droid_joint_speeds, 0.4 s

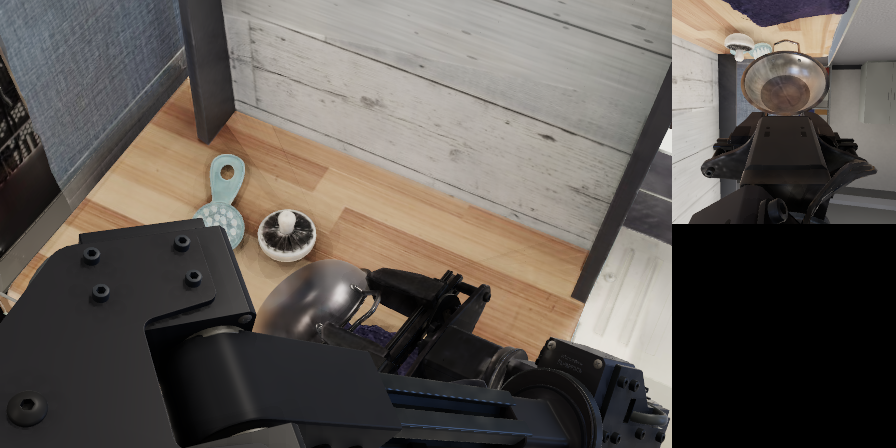R joints -41 15 31 54 97 36, 246 -38 122, 16 93 -33, -99 16 -1, 36. Camera 15 -142 572, 51 28 -82, 48 -88 0

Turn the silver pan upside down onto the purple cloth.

[0.00, 0.09, 0.03, -0.06, -0.15, -0.09, 0.40]
